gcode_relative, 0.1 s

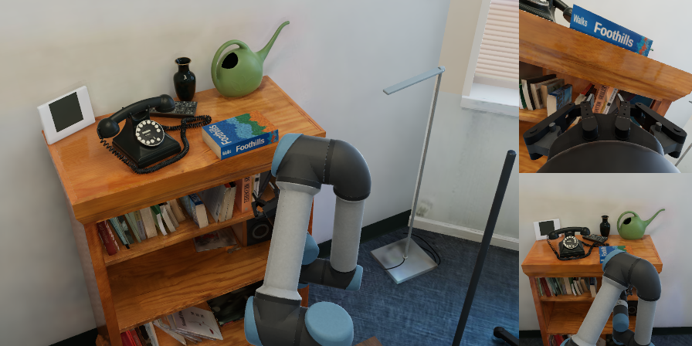R 553 -107 193, 100 -6 1, -6 -96 29, 47. Camera -824 603 1450, 71 -36 -61, -45 -89 0

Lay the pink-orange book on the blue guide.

G91 G1 X17.7 Y-1.2 Z-3.7 A1.4 B0.0 C-0.1 S46.5
